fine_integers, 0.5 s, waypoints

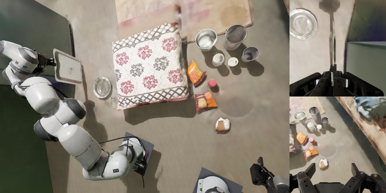R 349 -333 334, 46 -1 -89, 2 -100 2, 88. L 396 957 182, -9 19 -98, -41 89 21, 3. Camera 491 -58 961, -11 35 -93, 29 -88 -36
34913,-33267,33394,30369,355,7351,8837,39564,95713,18161,6527,-30030,-3148,309

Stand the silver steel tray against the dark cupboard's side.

34912,-33269,33395,30368,354,7351,8840,39425,96050,16890,6496,-30099,-3100,0
